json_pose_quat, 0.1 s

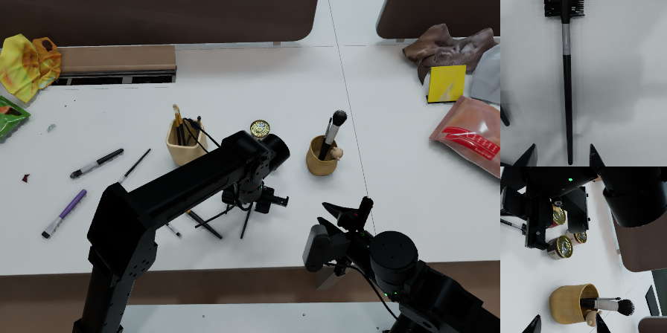R 222 -138 192, 78 48 -40, 54 -19 82, 32. L 290 10 55, -1 0 -100, -29 -96 0, 31. Camera -10 7 849, 45 0 -89, -1 -100 0
{"right": {"position": [0.222, -0.138, 0.192], "rotation": [0.151, 0.564, 0.620, 0.524], "gripper": 0.032}, "left": {"position": [0.290, 0.010, 0.055], "rotation": [0.000, -0.989, 0.145, 0.006], "gripper": 0.031}}

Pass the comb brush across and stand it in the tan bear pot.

{"right": {"position": [0.222, -0.138, 0.193], "rotation": [0.150, 0.564, 0.621, 0.524], "gripper": 0.033}, "left": {"position": [0.292, 0.009, 0.046], "rotation": [0.000, -0.989, 0.145, 0.004], "gripper": 0.032}}
